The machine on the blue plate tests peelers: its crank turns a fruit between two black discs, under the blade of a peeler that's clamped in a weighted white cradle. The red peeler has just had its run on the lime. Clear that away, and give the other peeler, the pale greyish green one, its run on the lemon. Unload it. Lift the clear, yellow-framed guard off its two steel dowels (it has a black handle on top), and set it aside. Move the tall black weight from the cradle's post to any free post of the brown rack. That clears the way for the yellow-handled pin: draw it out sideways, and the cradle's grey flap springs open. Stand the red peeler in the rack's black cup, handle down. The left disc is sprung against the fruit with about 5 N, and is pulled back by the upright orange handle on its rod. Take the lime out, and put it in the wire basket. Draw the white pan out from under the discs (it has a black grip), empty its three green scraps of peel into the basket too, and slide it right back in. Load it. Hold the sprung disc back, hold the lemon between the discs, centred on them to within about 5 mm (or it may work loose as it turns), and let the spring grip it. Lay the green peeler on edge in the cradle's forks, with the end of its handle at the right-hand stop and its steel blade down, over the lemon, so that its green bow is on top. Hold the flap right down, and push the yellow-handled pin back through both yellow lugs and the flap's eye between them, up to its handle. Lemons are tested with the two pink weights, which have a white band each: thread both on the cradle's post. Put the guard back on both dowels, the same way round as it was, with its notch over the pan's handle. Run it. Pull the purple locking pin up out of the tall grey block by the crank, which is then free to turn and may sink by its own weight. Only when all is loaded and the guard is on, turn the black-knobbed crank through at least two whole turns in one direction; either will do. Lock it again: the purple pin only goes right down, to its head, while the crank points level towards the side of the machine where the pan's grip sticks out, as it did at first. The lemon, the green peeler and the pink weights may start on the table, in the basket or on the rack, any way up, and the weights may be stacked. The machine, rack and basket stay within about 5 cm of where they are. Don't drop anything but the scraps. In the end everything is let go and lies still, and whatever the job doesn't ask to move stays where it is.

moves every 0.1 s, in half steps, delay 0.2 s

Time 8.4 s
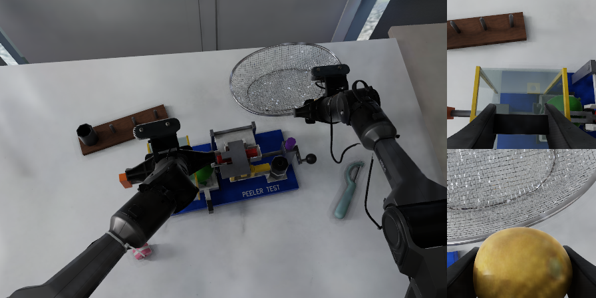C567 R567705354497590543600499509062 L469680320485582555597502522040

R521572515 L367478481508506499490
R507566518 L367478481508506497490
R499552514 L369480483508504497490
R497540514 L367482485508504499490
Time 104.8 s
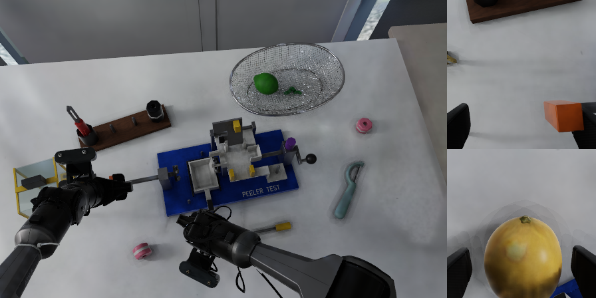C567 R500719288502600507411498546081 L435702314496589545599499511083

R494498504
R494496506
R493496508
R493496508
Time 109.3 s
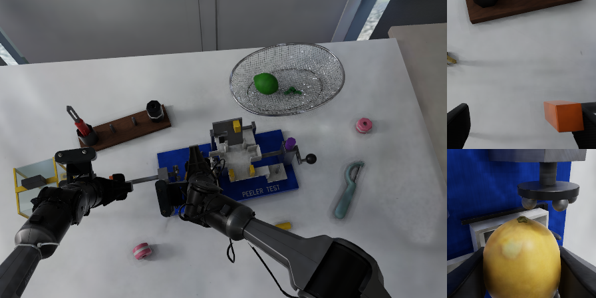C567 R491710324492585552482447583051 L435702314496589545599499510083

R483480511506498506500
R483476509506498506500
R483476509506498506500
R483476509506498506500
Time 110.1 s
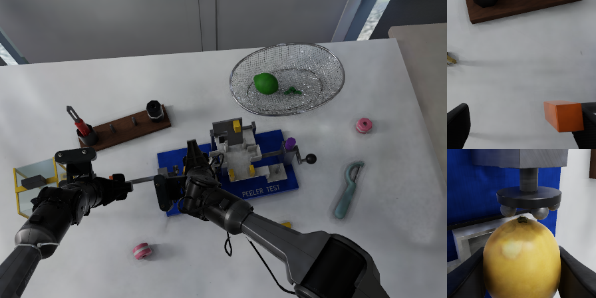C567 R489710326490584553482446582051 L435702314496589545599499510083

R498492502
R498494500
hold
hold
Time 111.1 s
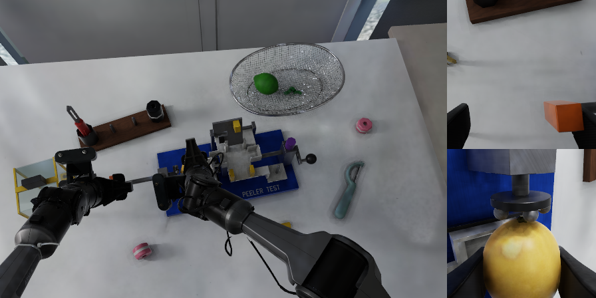C567 R489708326488584554483445582051 L435702314496589545599499510083

R522510499 L523494510
R520508499 L526496508
R512504501500500498500 L528500502
R506500500 L528504500
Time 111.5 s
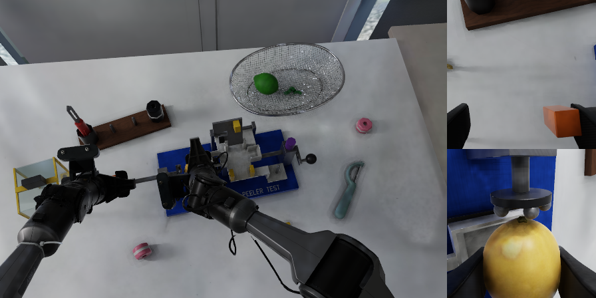C567 R491709327489584553483445582051 L437701317496588547599499510083

R504502498 L528508496
R504504498 L530510494
R502504498 L529516486494502502500
R500504498 L533524478490502501500
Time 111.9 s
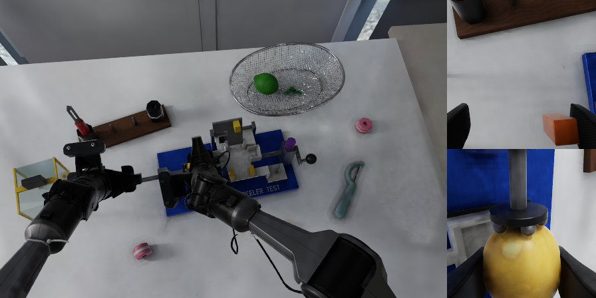C567 R492708327489584554483445582051 L440699319496587549599498511083

R500504496 L530526474488504501500
R500502496 L524526473488504501500
R498504496 L518524475488504503500
R498504496 L518524475488504503500
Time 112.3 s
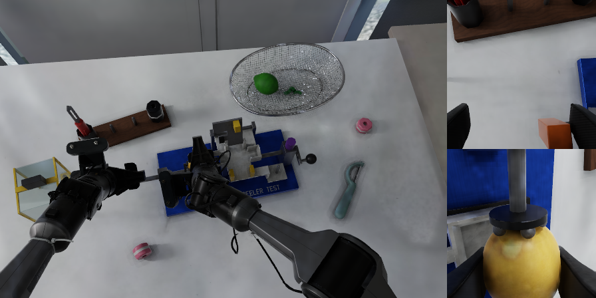C567 R492708327489584553483445582051 L442699320496586550599498513083

R500502498 L518524475488506503500
R500502498 L516524475488506501500
L512520477490504501500
L507516482492502501500
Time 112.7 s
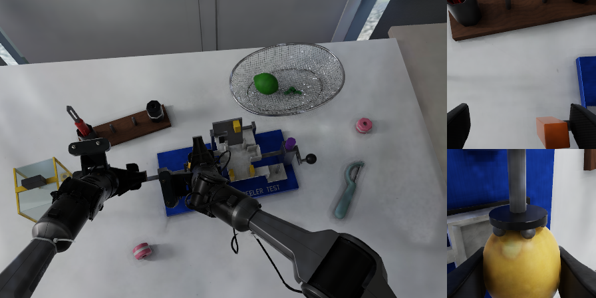C567 R492708327489584553483445582051 L443700319496587549599499512083

L505514486
L503508492
L500504496
hold
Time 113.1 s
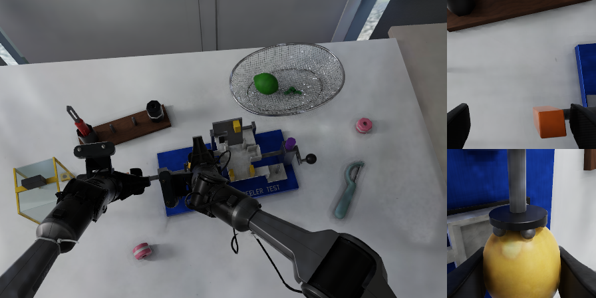C567 R492708327489584553483445582051 L444702317495589546599500510083

hold
hold
R500502500500500500522
R500502500500500500522
R500502500500500500513
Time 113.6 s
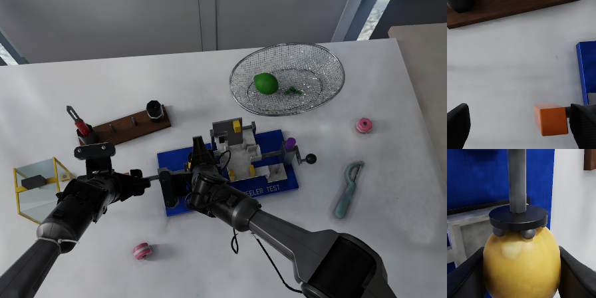C567 R492708327489584554483445582059 L444702317495589546599500510083

hold
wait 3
R505488482
R508474466498500498500
R511450455504502498500
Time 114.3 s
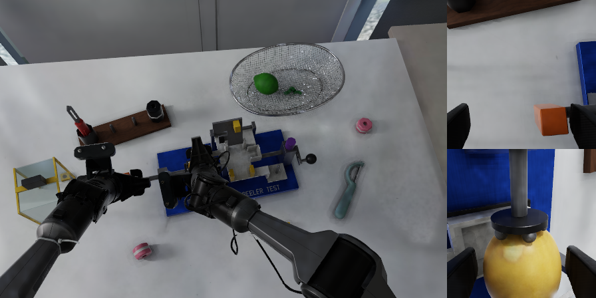C567 R492708327489584554482445582072 L444702317495589546599500511083

R509432448510502501500
R533428450514516505500 L505474492
R557432456515530511500 L509448485502500498500
R590460470501552516500 L520420471502502494500
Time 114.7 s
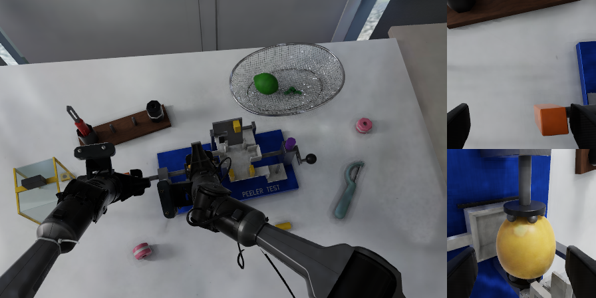C567 R493698319488581558483441579072 L444702316495589545599500511083

R613486485489568519500 L530402466505502490500
R625504494479578521500 L564386466506508474500
R631512494474584522500 L592378466505512460500
R627516492474586522500 L612370467503518448500
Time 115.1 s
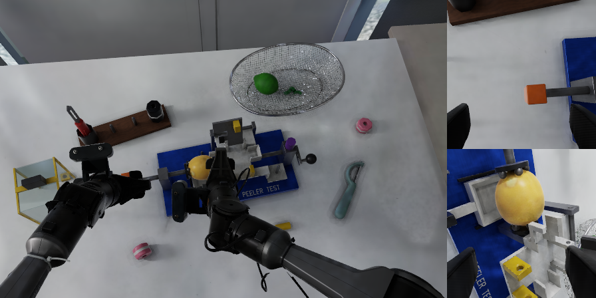C567 R506692315496580560512441580072 L448689311500589546599494511083

R623518488476584523500 L621368464502522442500
R619520488477584521500 L623366464502528440500
R617520486477584519500 L623364462502534438500
R611518487479586519500 L617368461504538440500
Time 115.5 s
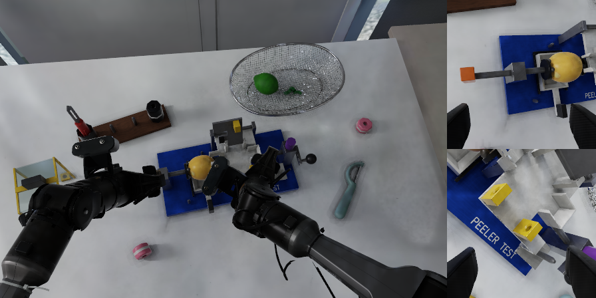C567 R526694313511587548553454571072 L467670306531584545593464502083

R605516489479586519500 L611370463504540442500
R601516489481586519500 L590390468505536452500
R599516490481586517500 L572408475507532460500
R595516490481586517500 L551436483504524472500
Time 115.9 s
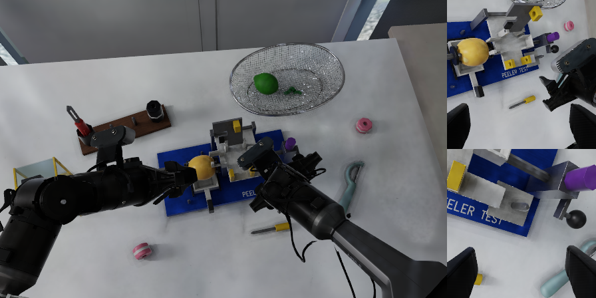C567 R542696313520592533584467544072 L486650300564568536576437485083

R593518492481586515500 L537454488503518480500
R589520492481584515500 L520474495503510488500
R589526490481584515500 L508490499502506494500
R581528489479580513500 L502496502
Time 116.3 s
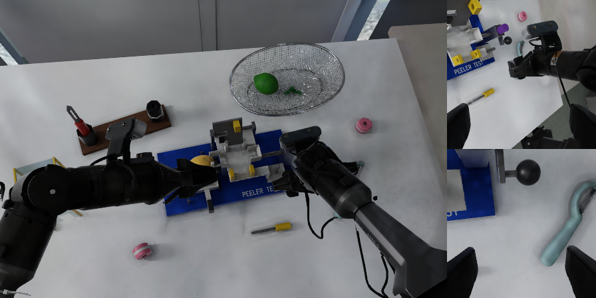C567 R557697312523596516597476504072 L493643297575559529565428477083

R575528489479576511500
R559526486481562509500
R547524483484550507500
R527516486488530505500
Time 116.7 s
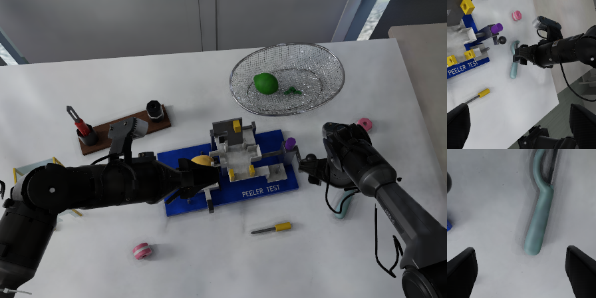C567 R569701311521598499592480467072 L493643297576558528564427476083

R513510491492518503500
R502504494494508502500
R500504494494506502500
R500504494494506502500
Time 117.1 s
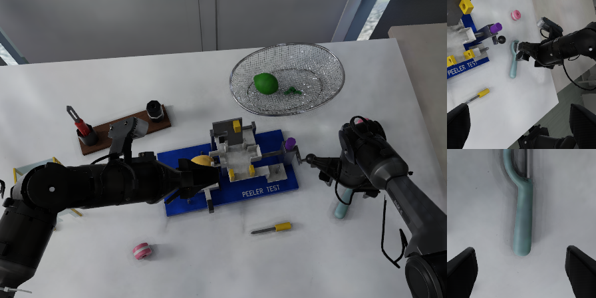C567 R572703310519598494588480457072 L493643298577558528564427476083

R500504496494506502500
R500502496496504500500
hold
hold
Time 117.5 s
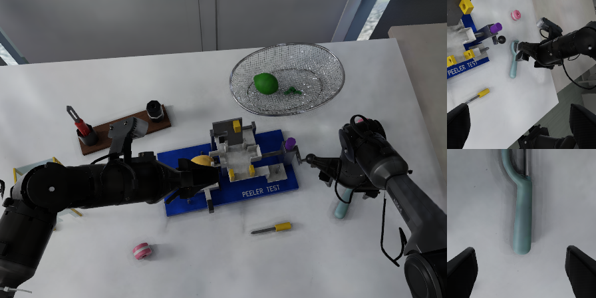C567 R572703310518598491588480456072 L493643298577558528564427476083

hold
hold
hold
R500500500500500500468 L500500500500500500460
R500500500500500500468 L500500500500500500460
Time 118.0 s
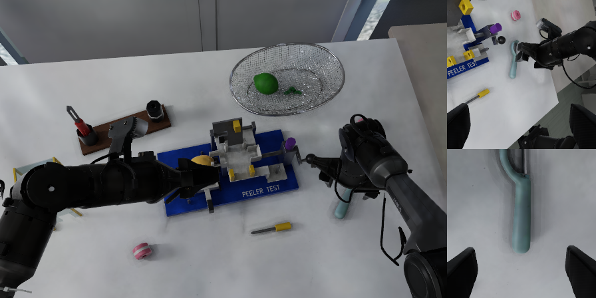C567 R572703309518598491587479456072 L493643298577558528564427475083

R500500500500500500481 L500500500500500500466
L500500500500500500486
L500500500500500500495
hold
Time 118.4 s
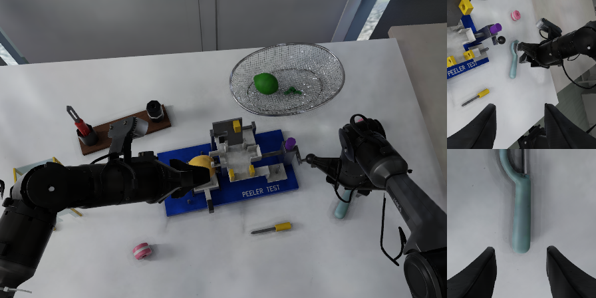C567 R572703309518598491587479456041 L493643298577558528564427475036

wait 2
R506524496
R510546493498500500500
R517572491
R520588493498498500500
R520584495
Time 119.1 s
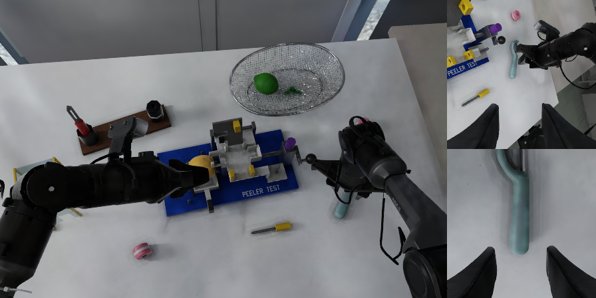C567 R573708308518598489587479456041 L493643298577558528564427475036

R518572495
R514552503504498498500
R512538507506498498500
R510522507
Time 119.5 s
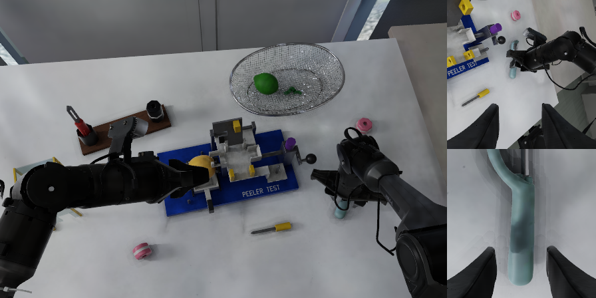C567 R575720307518598489587479456041 L493643298577558528564427475036

R508512503
R506508500
R506506498
R506506496
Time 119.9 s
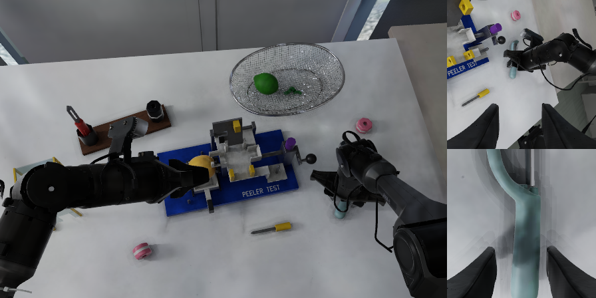C567 R576722309518598491587480455041 L493643298577558528564427475036

R506504496
R502502498
hold
hold
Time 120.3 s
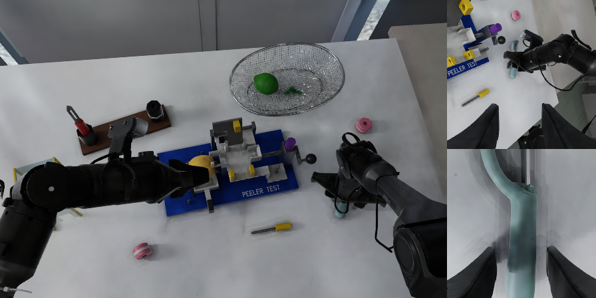C567 R576723308519598490587479456041 L493643298577558528564427475036

hold
R500500500500500500460
R500500500500500500460
R500500500500500500474
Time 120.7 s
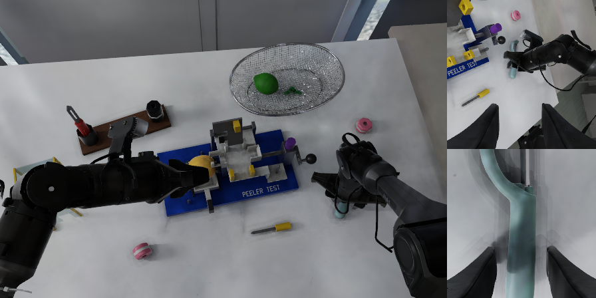C567 R576723308519598490587479456026 L493643298577558528564427475036

R500500500500500500479
R500500500500500500479
R500500500500500500479
R500474504
R497448508502500500490
R496416506504498502490
R492394499502496504490
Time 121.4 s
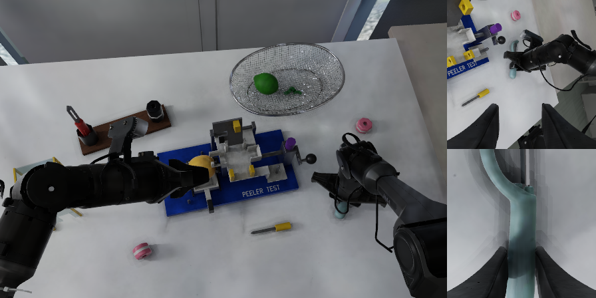C567 R577721308519598490587479456022 L493643298577558528564427475036

R459402483505478522490
R428416469506460538490
R402426466513446551490
R392432465517440553490
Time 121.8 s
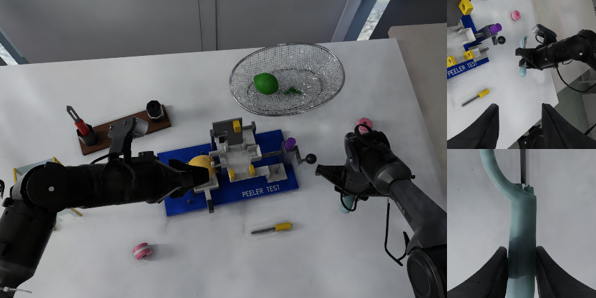C567 R573706307512599496592487464022 L493643298577558528564427475036

R388432469523436552490
R388430473529436550490
R387428475535436548490
R387426477539436549490
